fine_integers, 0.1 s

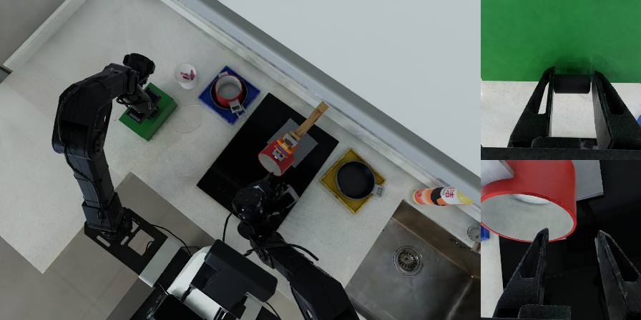R 343 -2 137, 79 2 -61, -25 -90 -36, 39. L 314 447 85, 1 0 -100, 100 -3 1, 28. Camera 235 47 900, 14 9 -99, 56 -83 0
34349,-151,13693,-25698,5868,-12543,3895,31390,44691,8505,22478,21795,77,2808

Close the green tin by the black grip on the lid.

34350,-148,13671,-25702,5864,-12542,4008,31493,44539,8361,22429,21742,-53,4826
